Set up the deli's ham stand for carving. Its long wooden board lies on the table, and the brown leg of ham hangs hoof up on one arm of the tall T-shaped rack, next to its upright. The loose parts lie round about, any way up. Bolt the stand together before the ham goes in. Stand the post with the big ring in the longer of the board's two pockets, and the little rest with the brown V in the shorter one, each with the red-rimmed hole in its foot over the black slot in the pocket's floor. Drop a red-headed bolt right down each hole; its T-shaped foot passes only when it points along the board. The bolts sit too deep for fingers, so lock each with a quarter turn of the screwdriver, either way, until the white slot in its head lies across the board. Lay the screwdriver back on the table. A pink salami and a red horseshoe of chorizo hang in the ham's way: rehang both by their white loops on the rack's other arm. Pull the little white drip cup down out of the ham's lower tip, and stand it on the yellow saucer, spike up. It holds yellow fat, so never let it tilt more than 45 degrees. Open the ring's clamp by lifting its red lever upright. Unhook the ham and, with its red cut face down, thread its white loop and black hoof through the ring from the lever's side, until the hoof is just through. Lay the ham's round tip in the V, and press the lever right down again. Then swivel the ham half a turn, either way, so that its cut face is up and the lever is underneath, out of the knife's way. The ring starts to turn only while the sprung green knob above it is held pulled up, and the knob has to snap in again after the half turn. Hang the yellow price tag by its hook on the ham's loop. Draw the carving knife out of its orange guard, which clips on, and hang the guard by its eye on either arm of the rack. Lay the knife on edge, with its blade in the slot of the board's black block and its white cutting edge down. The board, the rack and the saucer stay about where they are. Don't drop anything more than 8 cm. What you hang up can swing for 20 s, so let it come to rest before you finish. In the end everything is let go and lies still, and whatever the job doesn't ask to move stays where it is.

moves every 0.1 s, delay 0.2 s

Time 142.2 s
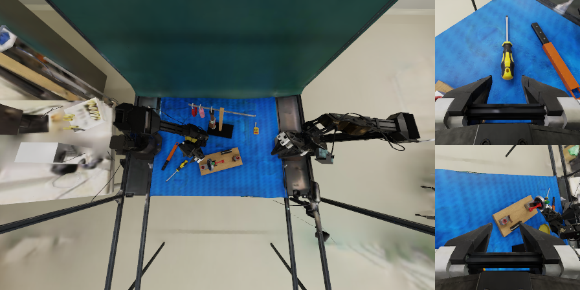C579 R564636264445569452417447519045 L452693262444561444430501572044

hold
hold
hold
L494505496
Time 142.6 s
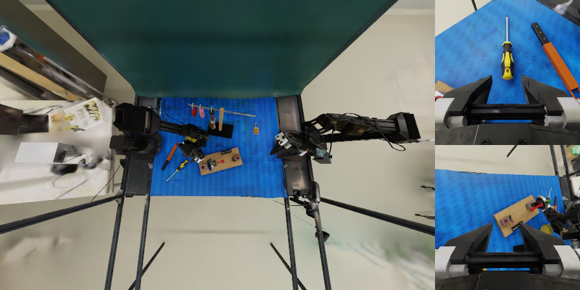C579 R564636264445569452417448520045 L452693262444561444430501572044

L489510492
L490510491
L491510490
L492509490
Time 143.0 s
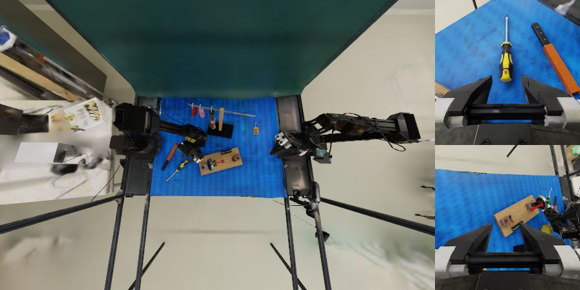C579 R564636264446569452417448520045 L450695261445561443429501570044

L492509490
L493508491
L492508492
L493508493
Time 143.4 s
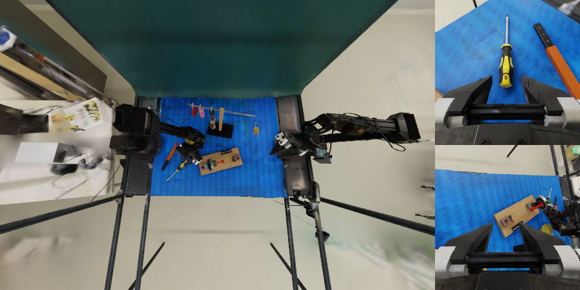C579 R564636264446569452417448520045 L448697259445561443429501570044

L493508493
L493508493
L494507495
L495505496
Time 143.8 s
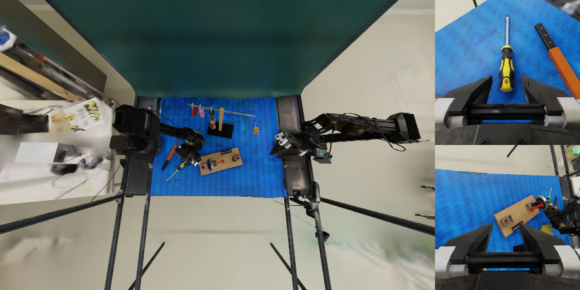C579 R564636264446569452417448520045 L447698257446562443429502570044

L496504497
L496504497
L497504497
L496504497
L497503498
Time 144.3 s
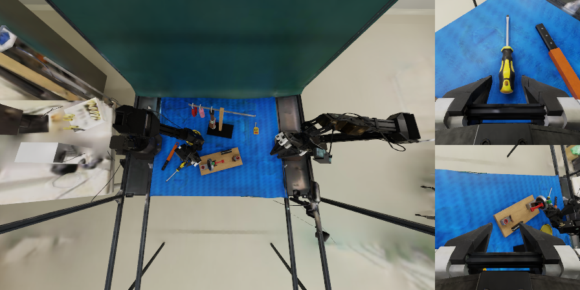C579 R564636264446569452417448520045 L447699257445562443429502570044

L498502499
L499501500500500500469
L500501500500499500469
L500500500500499500481
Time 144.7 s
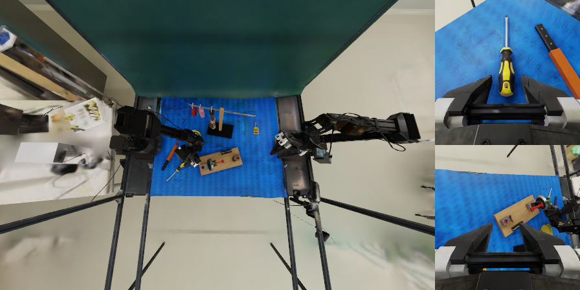C579 R564636264446569452417448520045 L446699256444561444430501571033

L500500500500500500487
L500500501500500500487
L500500500500500500487
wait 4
L501487500501500500490
L501475501
L510453502512502496490
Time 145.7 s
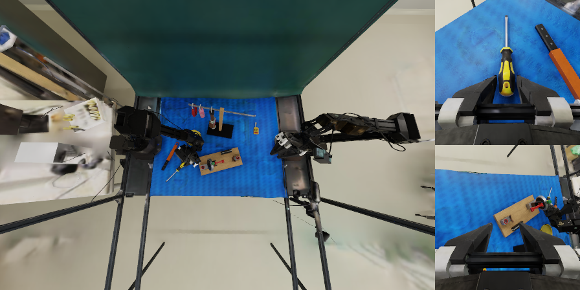C579 R564636264446569452417448520045 L446699256444561444430501571027

L518439504522504493490
L526434504530504489490
L528437505534502487490
L529440505535497485490
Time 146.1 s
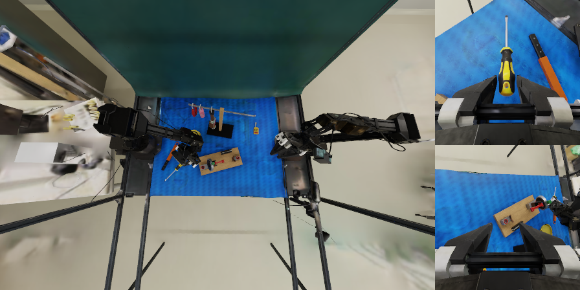C579 R564636264446569452417448520045 L449682258445574461431486571027

L530442504535493483490
L530446503533488482490
L530448501532486481490
L530454500530483481490
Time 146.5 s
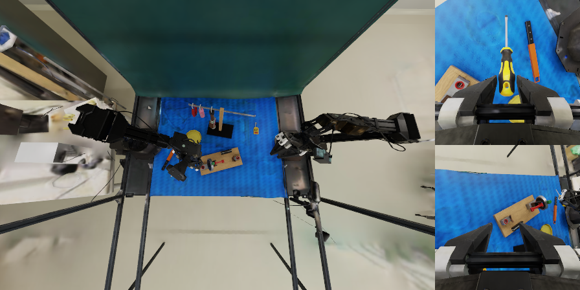C579 R564636264446569452417448520045 L458665260458591494422468554027

L529457497529482481490
L530466494528480481490
L530473491528479481490
L530483487528479481490
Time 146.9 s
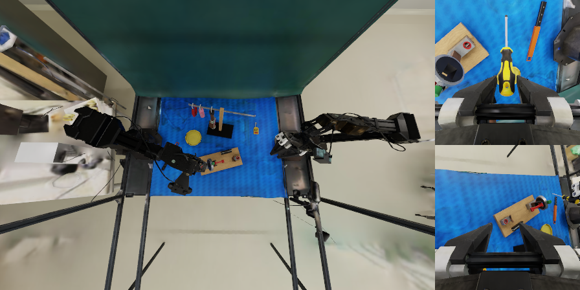C579 R564636264446569452417448520045 L466652259474594522407470521027

L530489485528478481490
L526496484523482483490
L522499485519486485490
L515497491511492490490
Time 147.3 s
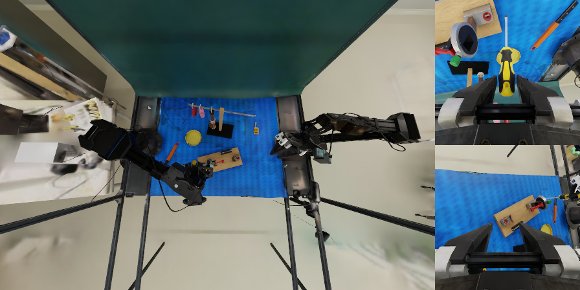C579 R564636264446569452417448520045 L475650255482586548402486487027

L509494496505497493490
L507492499501499495490
L506491499499499495490
L505491500499499496490
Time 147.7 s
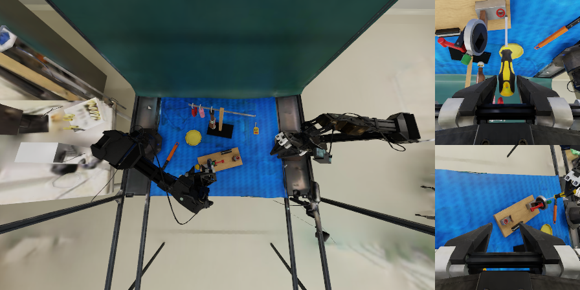C579 R564636264446569452417448520045 L477651253483581556402493481027

L505492499499499496490
L504493500500499497490
L502495500
L501497500
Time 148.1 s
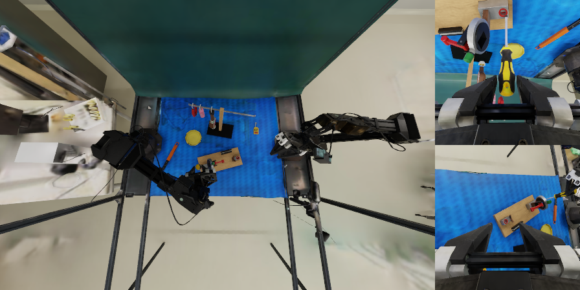C579 R564636264446569452417448520045 L478650252485582555402495480027

hold
hold
hold
hold
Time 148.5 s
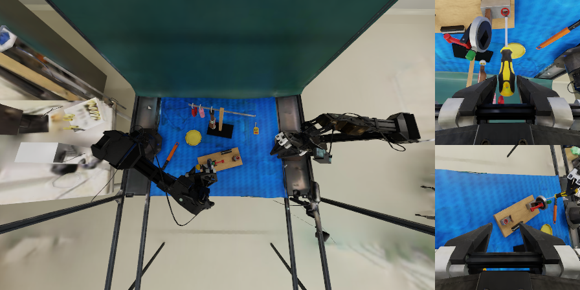C579 R564636264446569452417448520045 L478649252485582555402496480027

L500504502500497499490
L500507502500495499490
L500508503500494499490
L500507504500496500490
L500507504
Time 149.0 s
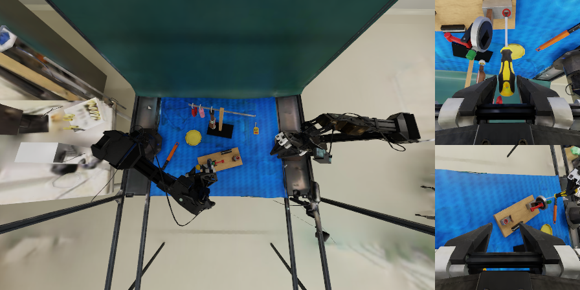C579 R564636264446569452417448520045 L478649252485583554403498476027

L499506503
L499506503
L499508504
L499510503
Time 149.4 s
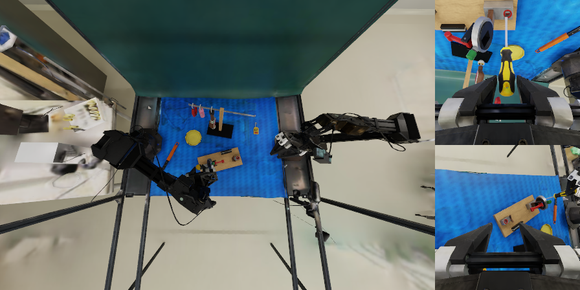C579 R564636264446569452417448520045 L479650252485583554403499475027

L500510503
L500510502
L500508502
L499506502
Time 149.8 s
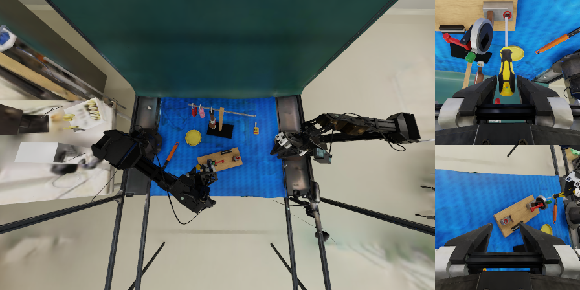C579 R564636264446569452417448520045 L478652252485583554403499474027

L499505503
L499504503
L499504503
L500504502
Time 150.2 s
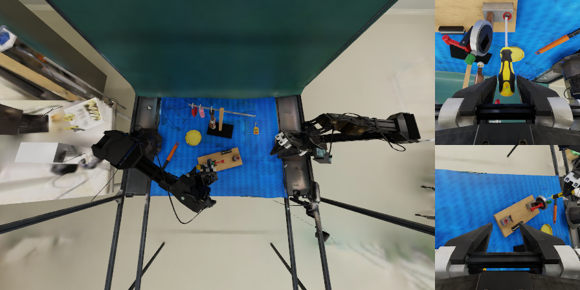C579 R564636264446569452417448520045 L478652252484583554403498474027

L500502501
L500502501
hold
hold
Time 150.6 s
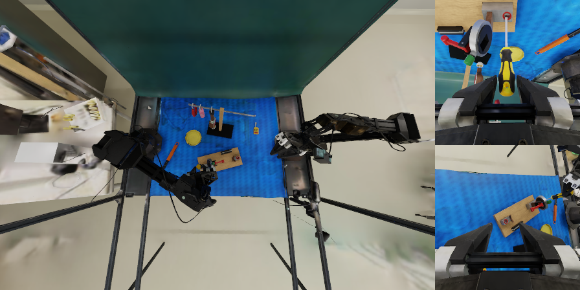C579 R564636264446569452417448520045 L478653253483582554404498474027

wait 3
L500503500
L500506500
L500508500
L500509500
L499506500
L499503500
L500503500
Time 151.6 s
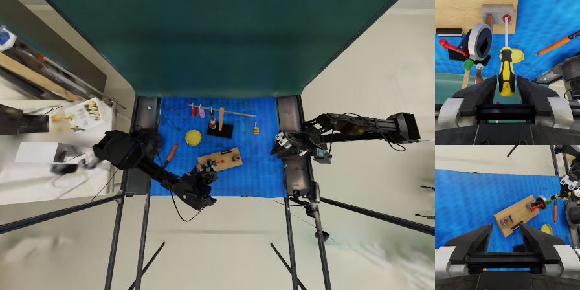C579 R564636264446569452417448520045 L478655253483582554404498474027

L500503500
L499503500
L500503500
L500503500500507501490
L500503500500514501490
L500503499500519501490
L500503498500521500490
L499503498500522500490
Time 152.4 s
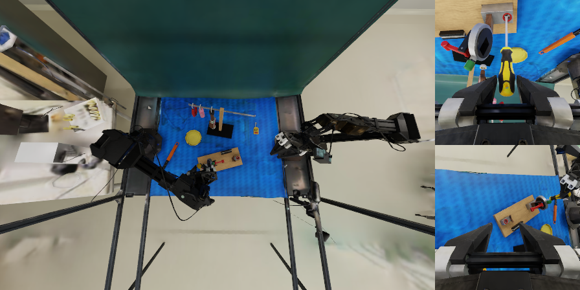C579 R564636264446569452417448520045 L479655254490582556401497486027

L499504497500522500490
L500504497501522500490
L500503497501522500490
L499504498501522501490
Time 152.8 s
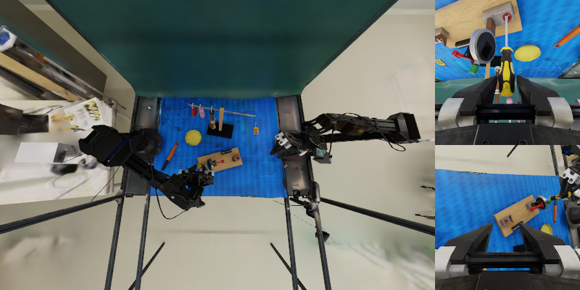C579 R564636264446569452417448520045 L479655254505582557401498512027

L499504497500523501490
L499504498500522501490
L499504497500522500490
L498504497501522500490
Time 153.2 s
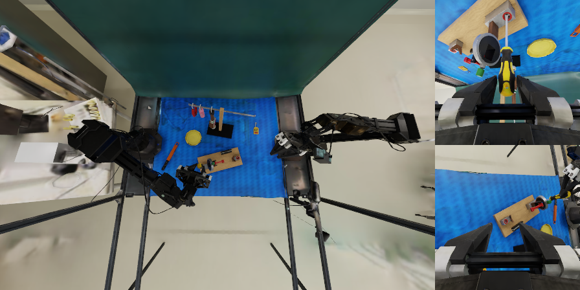C579 R564636264446569452417448520045 L480655254520582554407498538027

L499504497501522501490
L499504497501522501490
L498505497501522501490
L498505497501523501490
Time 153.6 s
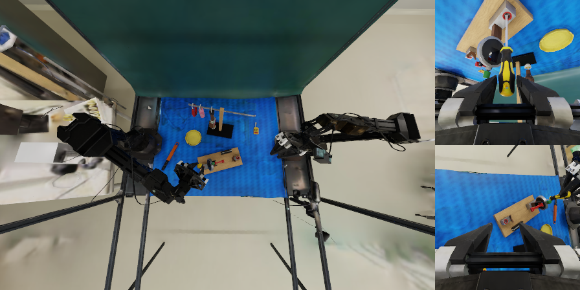C579 R564636264446569452417448520045 L480655253534582547420499561027

L498505497500523501490
L498504497500522501490
L498504498501521501490
L499505499501521501490
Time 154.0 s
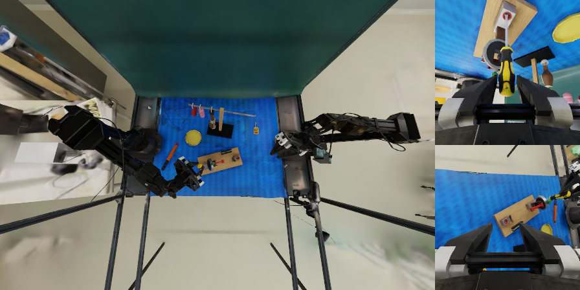C579 R564636264446569452417448520045 L480655253546581536440499580027

L499504499500521501490
L498505499500521501490
L499505500500521501490
L499505500501519501490
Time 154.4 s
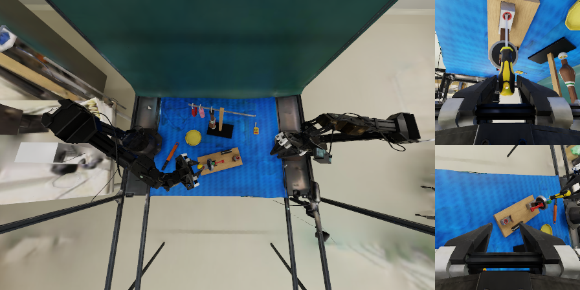C579 R564636264446569452417448520045 L480655252554581523464498593027

L499505500500517501490
L498505500500510501490
L499505501500504501490
L499505500
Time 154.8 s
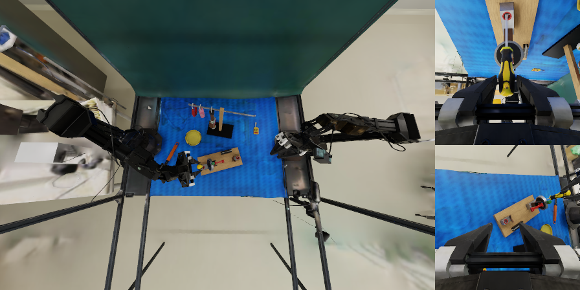C579 R564636264446569452417448520045 L480655252558581511483499599027

L499505500
L500502500
L499499500
L499493500
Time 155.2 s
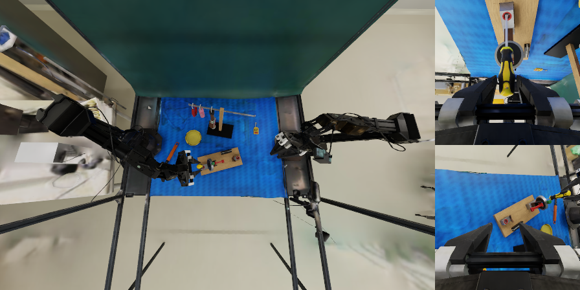C579 R564636264446569452417448520045 L480655252558580510485499599027

L499487500
L501481499
L503476497
L503481497
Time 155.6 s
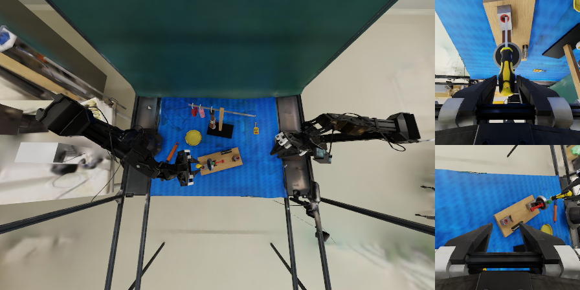C579 R564636264446569452417448520045 L479654252556582511485497599027

L503486497
L503491497
L504492497
L504491497
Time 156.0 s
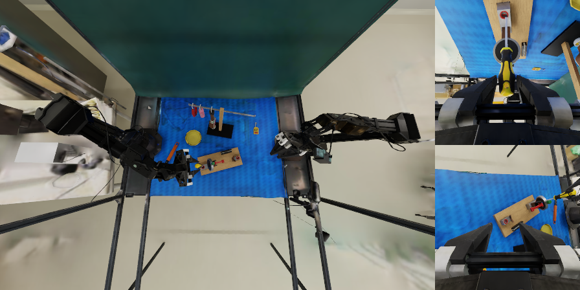C579 R564636264446569452417448520045 L479651253556582512484497599027

L504492497
L503493497
L502497499
L501498499
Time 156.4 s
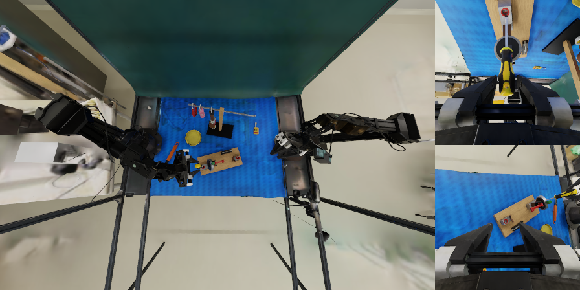C579 R564636264446569452417448520045 L479650252557581511485497599027

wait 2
L494497511496495506490
L488494522493490512490
L474506531488484520490
L462519534485481525490
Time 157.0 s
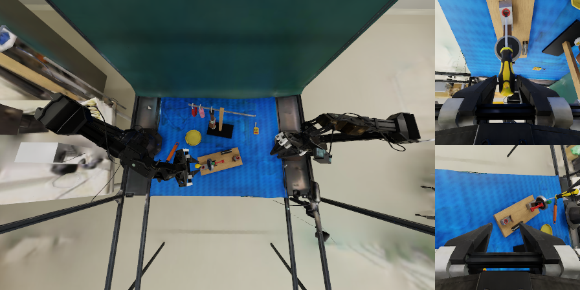C579 R564636264446569452417448520045 L478648255552585510481500598027

L455533526483482529490
L452542519482483531490
L454547509481484532490
L456548503480484532490
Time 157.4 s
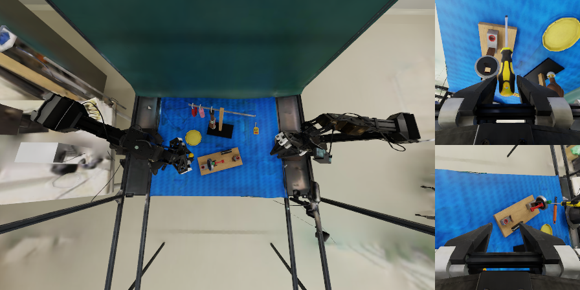C579 R564636264446569452417448520045 L465655265523597501459509591027

L460549497479483533490
L463547494479483533490
L467544491479483531490
L469542489478482531490
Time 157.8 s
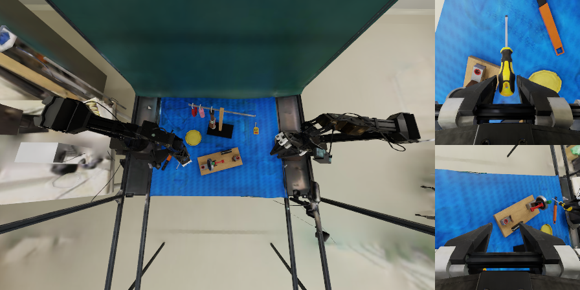C579 R564636264446569452417448520045 L453670266490597478439511578027

L473539488477480530490
L476537487477479529490
L480535488477479526490
L483534489478479523490
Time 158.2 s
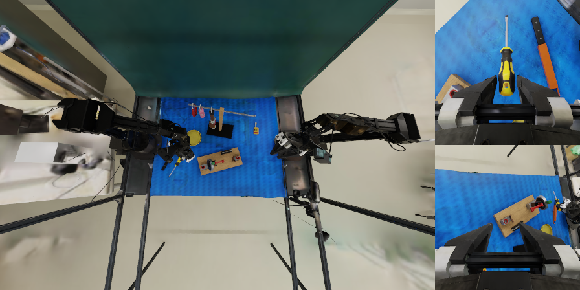C579 R564636264446569452417448520045 L446683263469581450421507560027

L487532492485485516490
L489531494492492510490
L490523494496497506490
L490517495497498505490
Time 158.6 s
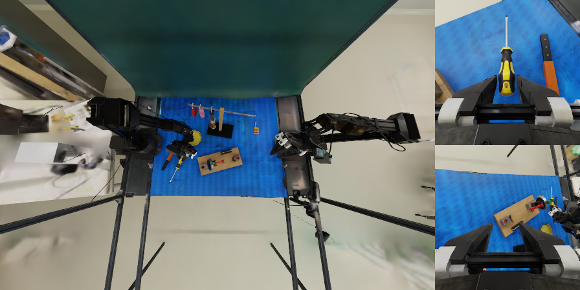C579 R564636264446569452417448520045 L444695262467565431411502545027

L490509495498499504490
L489504496498499504490
L490501496498499504490
L489501496498499504490
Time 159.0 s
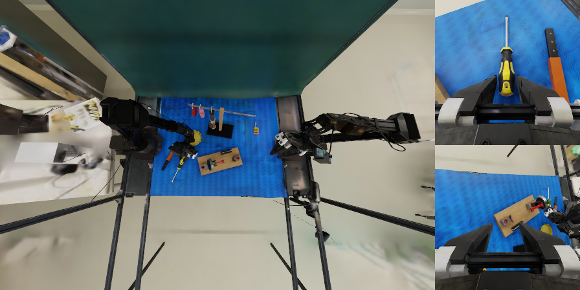C579 R564636264446569452417448520045 L445698261467564431410502544027

L489501496498499505518
L490501496498499504518
L492500497498500504513
L495500499
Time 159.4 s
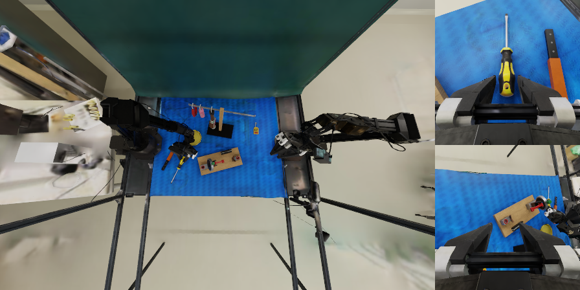C579 R564636264446569452417448520045 L443699261467563430410501544043

L497500499
hold
hold
L504492509
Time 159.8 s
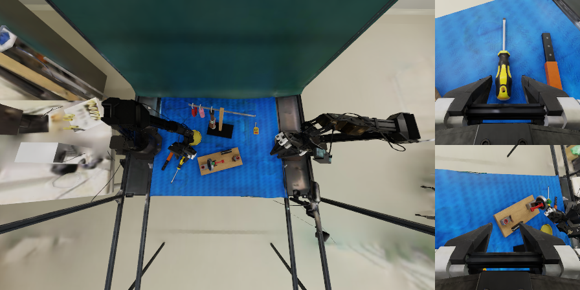C579 R564636264446569452417448520045 L442699260465561429410500544044

L508485518
L512480523
L515479523501500497500
L512486515501500497500
